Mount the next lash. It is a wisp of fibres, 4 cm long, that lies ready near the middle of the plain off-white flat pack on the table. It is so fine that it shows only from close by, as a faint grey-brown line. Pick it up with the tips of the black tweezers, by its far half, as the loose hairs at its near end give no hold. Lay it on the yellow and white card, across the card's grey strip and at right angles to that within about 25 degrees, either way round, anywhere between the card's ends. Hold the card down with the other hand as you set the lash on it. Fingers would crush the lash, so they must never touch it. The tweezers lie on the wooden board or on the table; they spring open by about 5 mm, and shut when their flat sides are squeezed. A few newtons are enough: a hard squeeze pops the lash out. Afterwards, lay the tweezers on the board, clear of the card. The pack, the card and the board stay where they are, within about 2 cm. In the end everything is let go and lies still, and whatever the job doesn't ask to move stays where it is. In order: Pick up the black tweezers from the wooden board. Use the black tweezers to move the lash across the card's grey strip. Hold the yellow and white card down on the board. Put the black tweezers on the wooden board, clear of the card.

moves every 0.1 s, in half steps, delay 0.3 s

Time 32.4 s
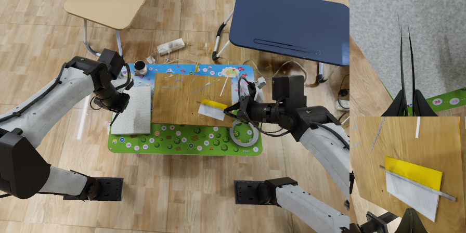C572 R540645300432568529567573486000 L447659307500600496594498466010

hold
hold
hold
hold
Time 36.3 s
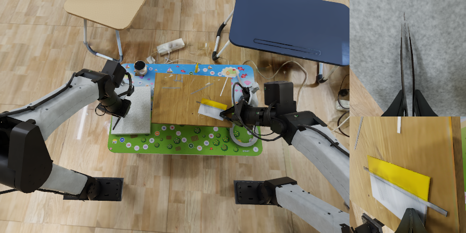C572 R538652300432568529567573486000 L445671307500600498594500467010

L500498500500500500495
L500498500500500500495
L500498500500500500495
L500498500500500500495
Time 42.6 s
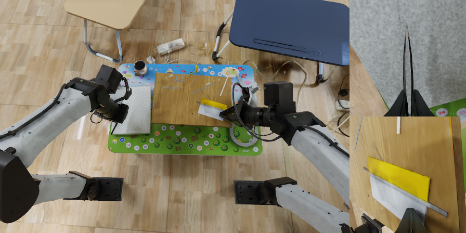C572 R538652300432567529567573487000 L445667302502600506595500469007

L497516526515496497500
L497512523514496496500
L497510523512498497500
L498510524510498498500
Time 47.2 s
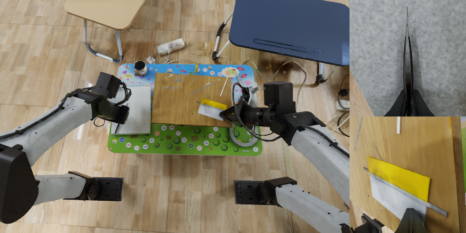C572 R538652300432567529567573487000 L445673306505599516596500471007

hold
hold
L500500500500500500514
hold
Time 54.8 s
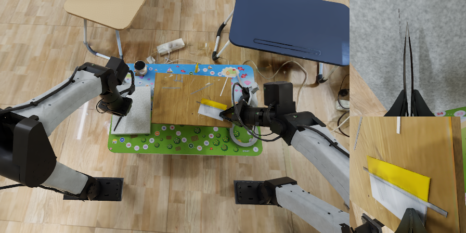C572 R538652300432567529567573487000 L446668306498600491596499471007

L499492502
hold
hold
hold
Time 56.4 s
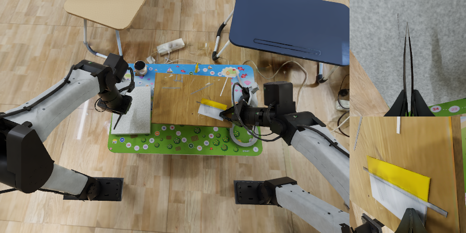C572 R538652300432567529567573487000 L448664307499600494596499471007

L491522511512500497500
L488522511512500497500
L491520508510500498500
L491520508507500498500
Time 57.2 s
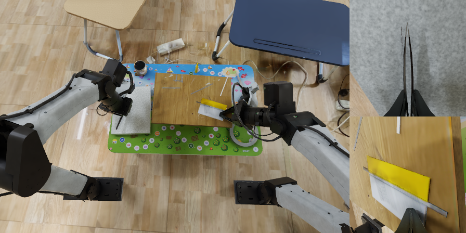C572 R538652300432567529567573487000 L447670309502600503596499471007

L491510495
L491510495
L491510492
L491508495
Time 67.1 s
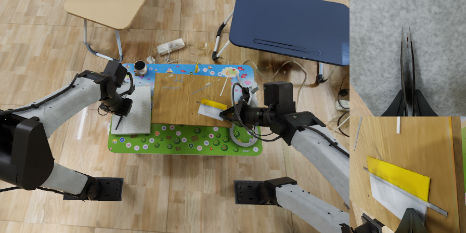C572 R538652300432567529567573487000 L446673310501600501596500471011

L503502500
L503504500
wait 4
L500502500503500500495
L500504500503500500495
L498504499501500498495
L498504496500500500495
L498502493500500500495
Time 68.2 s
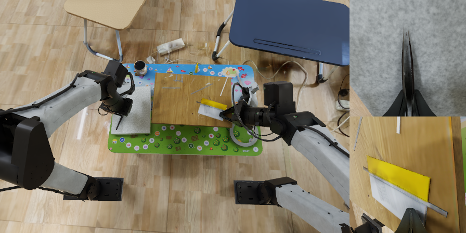C572 R538652300432567529567573487000 L446673310501600501596500471008

L498502493499500502495
L498502493499500502509
L498502493
L498502493
L498502493
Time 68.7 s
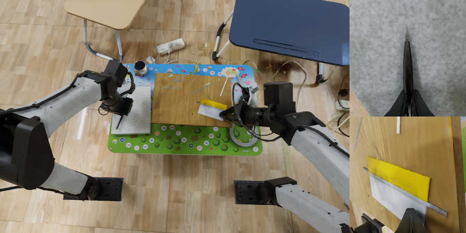C572 R538652300432567529567573487000 L447673310501600502596500471007

L498502493
L498502493
L498502493
L498500493
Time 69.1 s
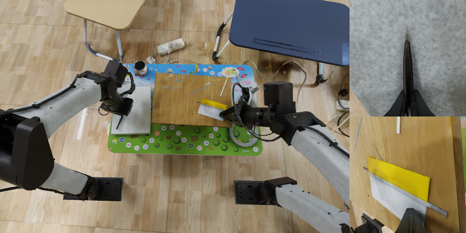C572 R538652300432567529567573487000 L447673310501600503596500471007

L498500493
L498500493
L498500493
L498500493
L498500493
L499500494
L499500494
L499500494
L498500496
L498500496
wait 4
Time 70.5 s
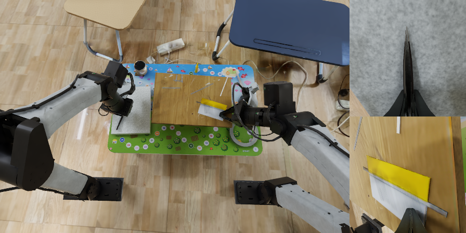C572 R538652300432567529567573487000 L447673310501600502596500471008

hold
L502500504
L502500504
L502494504
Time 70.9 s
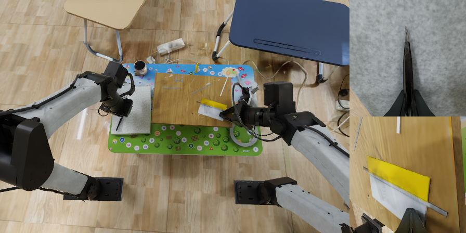C572 R538652300432567529567573487000 L446673309500600501596500471008

L502488504
L505478504
L508468506
L514454511
L521444522509498495500
L521448532515498494500
L517460534515496494500
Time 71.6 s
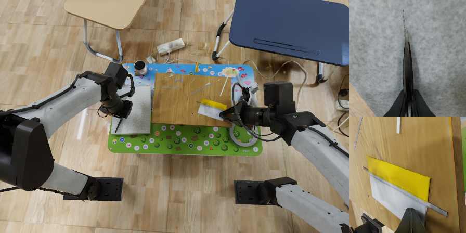C572 R538652300432567529567573487000 L446673306499600496595500470008

L513472531515496494500
L512476533515498494500
L512476536517498495500
L514476537518498494500
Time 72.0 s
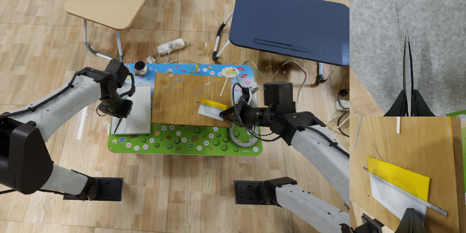C572 R538652300432567529567573487000 L447669305498600495595500470008

L512478536517498495500
L509486527514498496500
L506494518508500496500
L504500508
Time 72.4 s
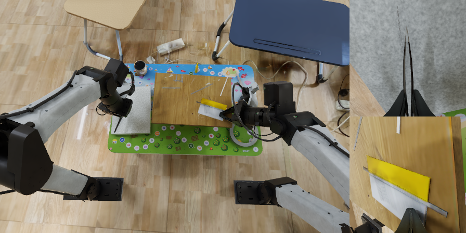C572 R538652300432567529567573487000 L447668306499600497596500471008

L502500504
hold
hold
hold
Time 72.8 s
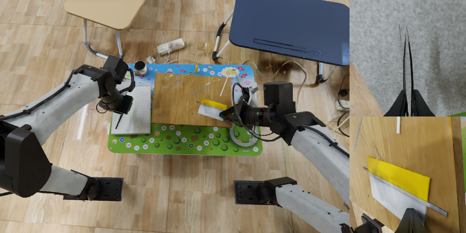C572 R538652300432567529567573487000 L448666309501600502596500471008

R505478497506486502500 L495514493506496499500
R509460492510472503500 L493524489511494496500
R506456489510472503500 L491526485510494498500
R500446490515466507500 L490528487510494498500
R490440490518464509500 L492526494510494498500
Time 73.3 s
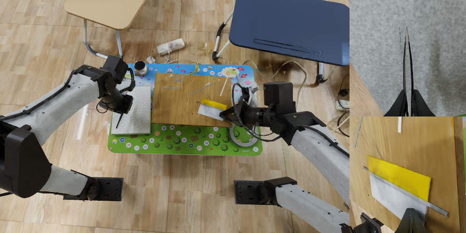C572 R539652299432568527568573489000 L448666309501600504596500471008

R489436494520464513500 L491528492508494499500
R490442497518470512500 L492522494506494499500
R487450494520474511540 L493518497
R481454495522478510540 L494516498
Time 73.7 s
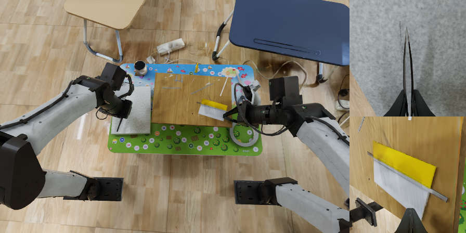C572 R540648297430569519570572499000 L448670307503600509596499473008

R480456497524482509531 L492516494
R479452501525482510507 L493518489
R477448500528482510500 L492520488
R479448501528484510500 L492518488
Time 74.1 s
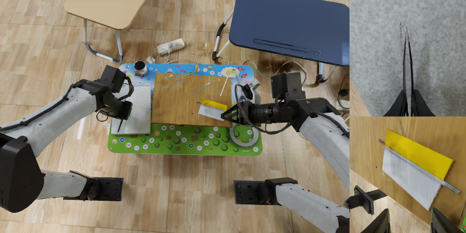C572 R540646295428568514569572508040 L448671308504599511597499474008

R481450505525488510500 L492516488
R484454507521492512500 L492516488
R485458509517494511500 L492516488
R487460510517494511500 L493514489
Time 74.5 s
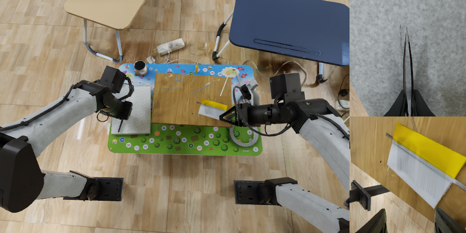C572 R539645294427567513569571516045 L448671308504599512597499474008

R487460510517494511500 L495508493
R487460510517494511500 L497508495
R488462508515494510500 L497506495
R490470510512496507500 L497506495
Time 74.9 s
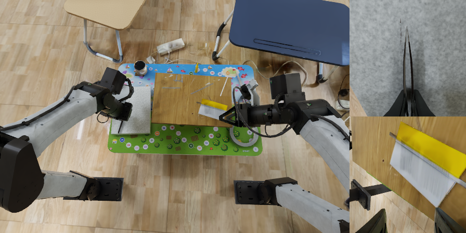C572 R538644294427567514568571518045 L448672307504599511597499474008

R494482508508498506500 L497504495
R497494503 L497504495
L497504497
L497504497
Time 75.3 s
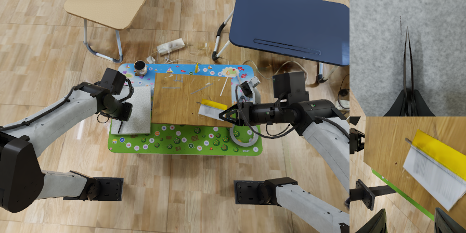C572 R537640295424563516565572524045 L448673307504599512597499475008

R503504500
R503504500
R503504500
R503504500
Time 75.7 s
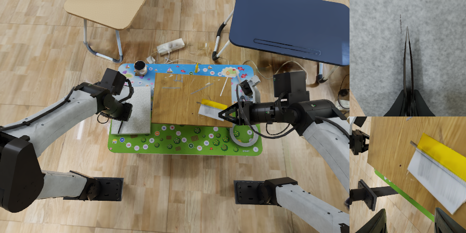C572 R536639295423562516564573525045 L447673307504599511597499475008

R503504500
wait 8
R482498488514492496500 L500498500500500500514
R465494477528486494500
R451490468542480493500 L500498500500500500496
R447484473547480492500 L502498501500500500490
R448486484550484492500
R448488489550486492500
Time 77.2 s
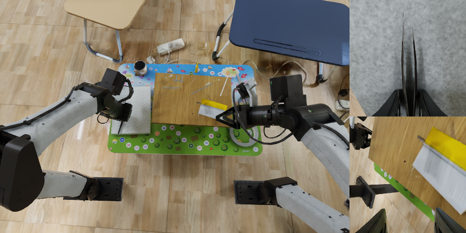C572 R533639292423561516563570534045 L447673307503599511597500475018

R448488492550488492500 L504498501
R447486493552488493500 L503498503
R447482496553490494500 L503490503489500501500
R447482496556490494500 L503484503478500505500
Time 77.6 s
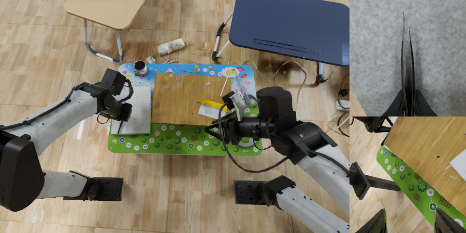C572 R524637284422560518557557559045 L447673306503599511597500475010

R446480497558488495500 L503478505469500506500
R446478500559488496500 L503474500464500507500
R445482505559488496500 L499482489472500506500
R444484506561488498500 L497490482480502502500
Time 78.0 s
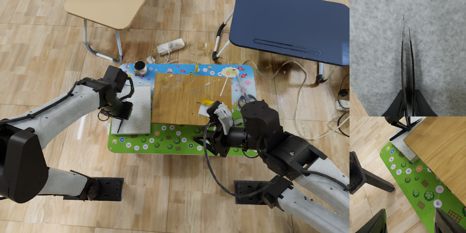C572 R514636278421558521550540577045 L447673308501600504597500475010

R443490511559488496500 L496494479487502500500
R442494515559488496500 L500494487493500499500
R444496519559490493500 L502496494
R447496519560490492500 L504496498
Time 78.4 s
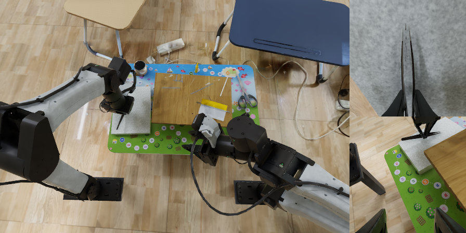C572 R505635274419554524539518591045 L447671308497600493597501475010

R448498520560488492500 L503496500
R448498523560488489500 L504496501
R449502526560488489500 L503496503
R446502526559488491500
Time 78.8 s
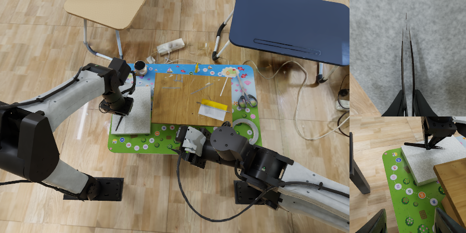C572 R497638272419552528528492596045 L447671307497600491597501475010

R442496528560486492500
R439494528561486495500
R438490527561484495500
R436484528561484498500
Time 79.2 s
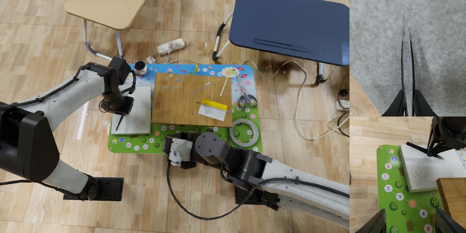C572 R491643273421552532515467593045 L447670307497600491597500476010

R433480529561484498500
R432480527561484498500
R430482526561484498500
R432484525559484496500
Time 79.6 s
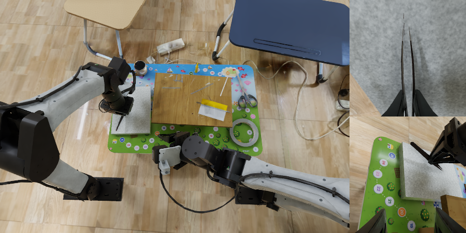C572 R484648275422552535500444583045 L447670307498600491597500476010

R433486526559484496500
R432486525559482496500
R433488523559482496500
R434490522558482495500
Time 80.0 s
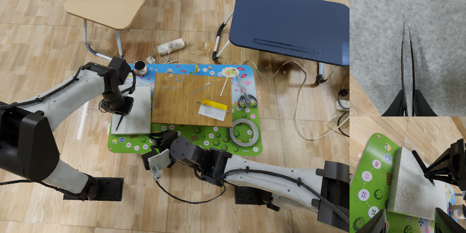C572 R476652276421548537486426566045 L447670307498600491597500476010

R434492522558482495500
R436494523558482495500
R436500526550486499500
R435504527543490501500
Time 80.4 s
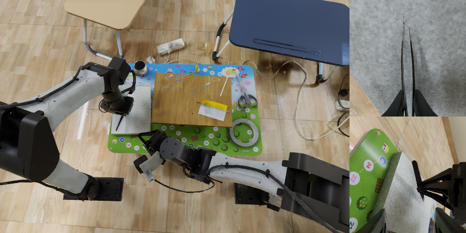C572 R468655278419545538473414543045 L447670307498600491597500476010

R437506531531496507500
R442504531521500512500
R451502530514504514500
R464494525510504513500
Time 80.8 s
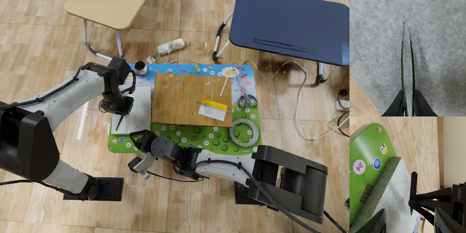C572 R460659281417541539465409521045 L447670307498600491597500476010

R470492525507506513500
R471490523506506512500
R471496523504506511500
R474502523504506508500
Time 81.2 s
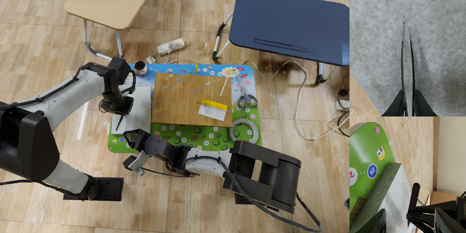C572 R454662283416537539466407515045 L447670307498600491597500476010

R477504522504506508500
R478504524504506508500
R477502525504506508500
R481498523504506508500
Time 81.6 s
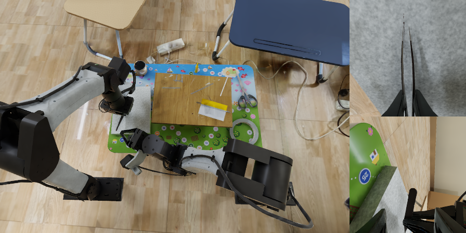C572 R451663284415535540468406514045 L447670307498600491597500476010

R485496522502506510500
R491494518502506507500
R492496517502506507500
R492496517502506507500
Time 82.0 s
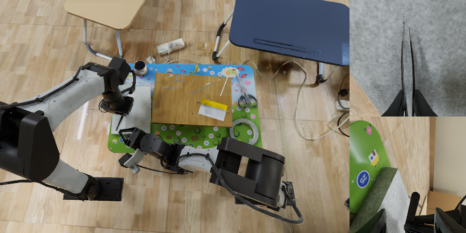C572 R450664285415534540468406513045 L447670307498600491597500476010

R492496517502506507500
R492496514501504506500
R495496509
R498496506
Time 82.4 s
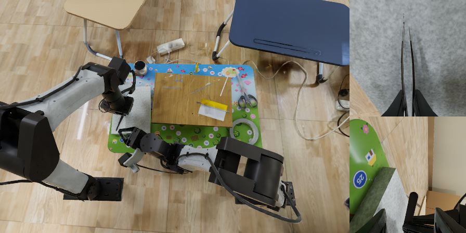C572 R449664286415533541470406513045 L447670307498600491597500476010

hold
hold
hold
hold
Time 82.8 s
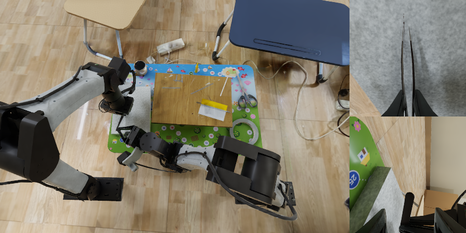C572 R448663287414531541472405512045 L447670307498600491597500476010

hold
hold
R491502505
R482504513 L500502500
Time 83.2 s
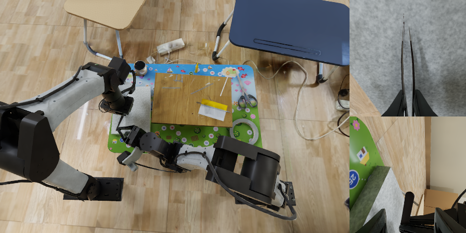C572 R448664287415531542472405513045 L447670307498600491597500476010

R476508517
R480512515
R485518509499500494500 L500502500
R493518502498498493500 L498502499
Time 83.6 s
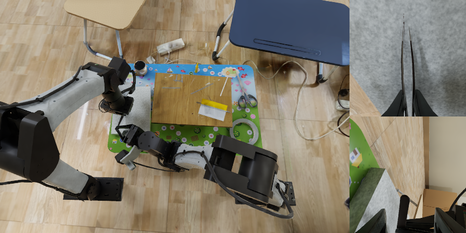C572 R446663289414529542474404513045 L447670307498600491597500476010

R492516501498498493500 L497504500
R492516504498498493500 L497504500
R488514506499498494500 L498504499
R489518507498498493500 L500504497
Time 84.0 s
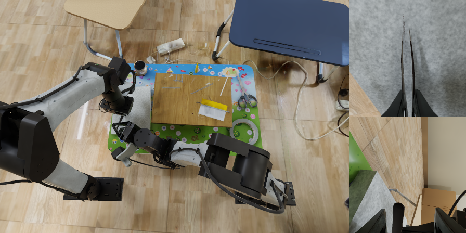C572 R443663291414528543474404513045 L447670307498600491597500476010

R494518501498498493500 L500504497
R500516497498498493500 L500504497
R502516494498496493500 L498504496
R502514494498496493500 L498502496
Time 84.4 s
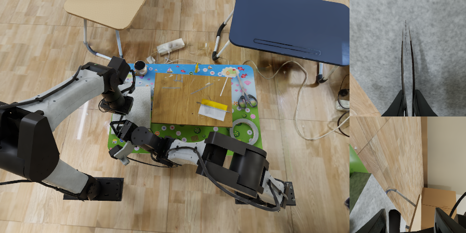C572 R441663292415528544475404513045 L447671308498600491597500476010

R502514494498496493500 L498502496
R501512496499498494500 L498502496
R501510496 L498502496
R500506497 L498502496
R500504497
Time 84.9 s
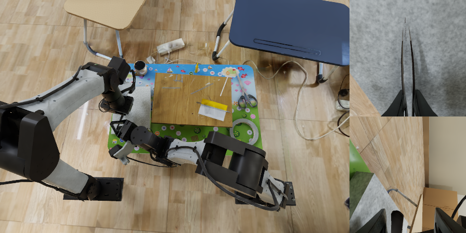C572 R441664293415530544473405513045 L447671308498600491597500475010

R500504497
hold
hold
hold
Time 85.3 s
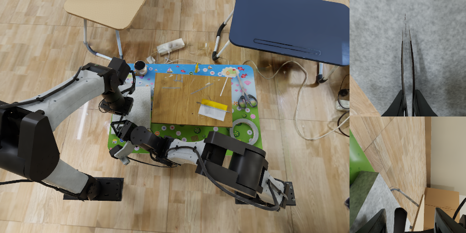C572 R441665292415531543472405514045 L447671307498600491597500475010

hold
hold
R496498502 L502500501
R492496504 L502502501
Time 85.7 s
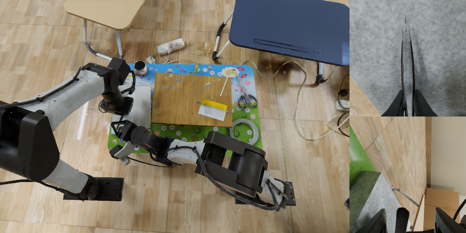C572 R441665292415531543472405513045 L447671307498600490597500475010

R489496504 L502504501
R489496504 L502506501
R493500502 L500506500
R496502502 L500504500
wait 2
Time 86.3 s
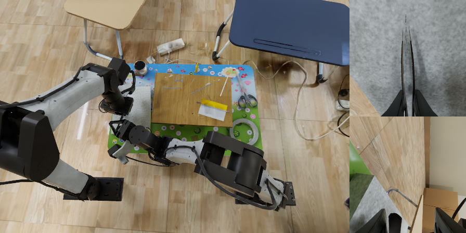C572 R440665293415530544472405513045 L447671307498600491597500476010

hold
hold
L500504500
L500506500
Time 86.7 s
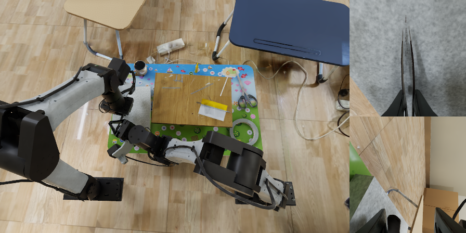C572 R439665293415531543472405513045 L447671307498600491597500476010

L500504500
hold
hold
hold
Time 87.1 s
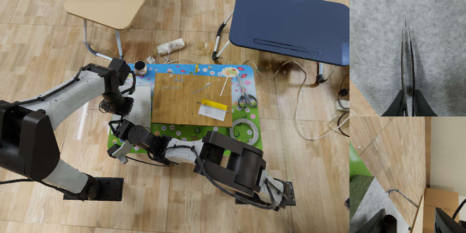C572 R439665293415531543472405513045 L447672307498600491597500476010

L500502500500500500508
L500502500500500500508
L500502500500500500505
hold
hold
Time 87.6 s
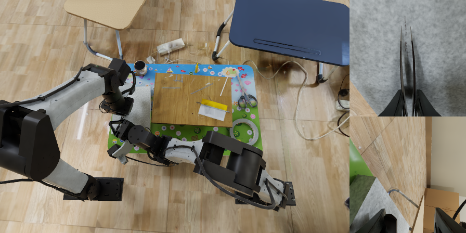C572 R439665293415531543471405513045 L447672307498600491597500476016

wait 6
L500498500
hold
hold
L500498500500500500491
L500498500500500500491
L500498500500500500495
hold
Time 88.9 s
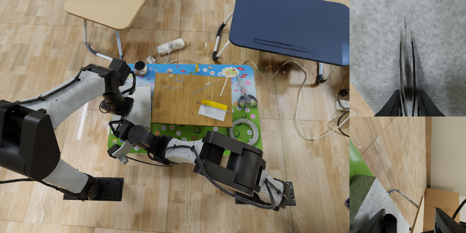C572 R439665293415531543471405513045 L447672307498600491597500476016

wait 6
L500496500
L498494499
L500492500
L500488500
L497484500
L496482502
L496478505
L498474509
